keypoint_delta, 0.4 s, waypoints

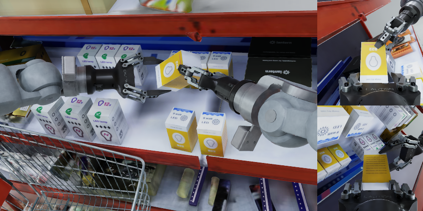R -30 490 633, -57 14 81, -68 -64 -36, 54. L -84 513 647, 95 26 16, 1 50 -87, 74. Camera 705, -14 68 72, 98 20 0

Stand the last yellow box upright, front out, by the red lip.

R498498500497498498502504501 L500498502500500504501504494
